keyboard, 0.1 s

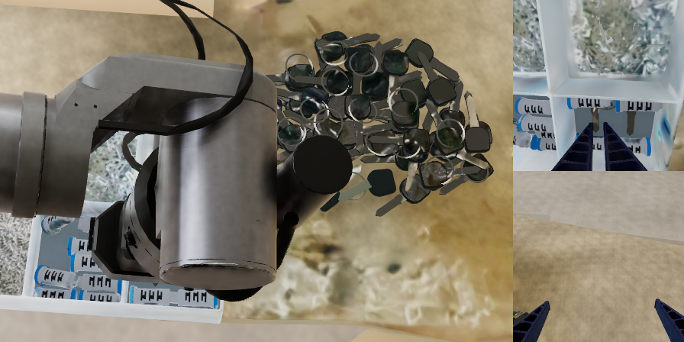R 345 708 373, -17 57 81, 98 -1 21, 103. L -28 836 146, -15 99 1, 99 15 -4, 13. Camera 854, 6 96 27, 100 -6 0

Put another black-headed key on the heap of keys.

L> x1
